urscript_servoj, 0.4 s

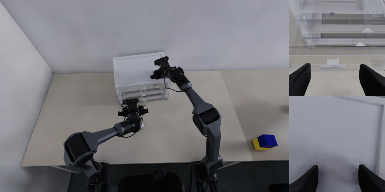R joints 16 117 -109 2 40 -1, 528 -69 243, 66 29 -70, 40 -92 0, 51. L joints -58 92 -54 59 48 -97, 317 93 178, 72 9 -68, 10 -99 -2, 64. Camera -113 30 1018, 52 -1 -85, -2 -100 -1
servoj([0.2748, 2.0457, -1.8951, 0.0265, 0.6981, -0.0225]) # right
rq_move(122) # right
servoj([-1.0121, 1.6102, -0.9481, 1.0212, 0.8437, -1.6921]) # left
rq_move(89) # left

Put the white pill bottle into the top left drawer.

servoj([0.2777, 2.0547, -1.8883, 0.0260, 0.7097, -0.0187]) # right
rq_move(119) # right
servoj([-1.0507, 1.5917, -0.9278, 1.0169, 0.8771, -1.7314]) # left
rq_move(84) # left
